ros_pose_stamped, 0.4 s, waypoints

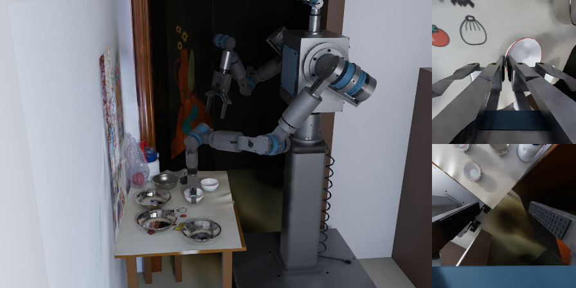R 343 -398 289, 21 4 -98, 61 -79 10, 93. L 471 -34 25, -4 -45 -89, -7 -89 45, 5. Camera 569 1776 941, -10 -93 -34, -99 11 0
right_pose: {position: {x: 0.3431, y: -0.3984, z: 0.2894}, orientation: {x: 0.940, y: 0.325, z: 0.105, w: 0.017}}
right_gripper: {position: 0.0926}
left_pose: {position: {x: 0.4707, y: -0.0344, z: 0.0252}, orientation: {x: 0.972, y: -0.037, z: -0.012, w: 0.230}}
left_gripper: {position: 0.0046}

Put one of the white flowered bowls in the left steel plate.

right_gripper: {position: 0.0932}
left_pose: {position: {x: 0.4728, y: -0.0366, z: 0.0850}, orientation: {x: 0.972, y: -0.038, z: -0.010, w: 0.233}}
left_gripper: {position: 0.0000}
